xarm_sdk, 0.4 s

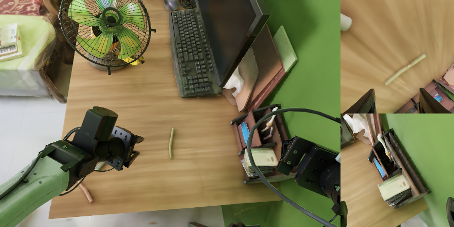R 168 -345 302, 59 -26 -76, -44 -89 -4, 98. L 277 6 80, 28 -53 -80, 78 -36 51, 43. Camera 95 -61 675, 43 -6 -90, -7 -100 3
right.set_servo_cartesian([168.3, -344.8, 302.1, -176.8, -40.0, -28.5])
right.set_gripper_position(849)
left.set_servo_cartesian([277.0, 6.5, 80.4, 147.5, 18.1, 53.9])
left.set_gripper_position(372)

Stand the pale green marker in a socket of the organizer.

right.set_servo_cartesian([162.6, -346.9, 297.1, -174.6, -38.7, -34.7])
right.set_gripper_position(850)
left.set_servo_cartesian([249.5, 68.7, 70.2, 164.5, 23.2, 74.6])
left.set_gripper_position(384)
